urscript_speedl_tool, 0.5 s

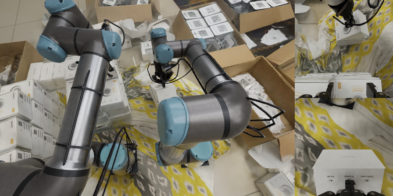R 77 797 502, 12 93 -33, -94 0 -34, 0. L -183 563 468, 25 97 6, 24 0 -97, 56. Camera 973, -2 89 46, 100 2 0

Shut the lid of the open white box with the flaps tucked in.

speedl(in_tool([0.016, 0.000, 0.097, 0.00, -0.38, 0.00]), a=5) # right
rq_move(254) # right
speedl(in_tool([0.000, 0.000, 0.000, 0.00, 0.00, 0.00]), a=5) # left
rq_move(92) # left
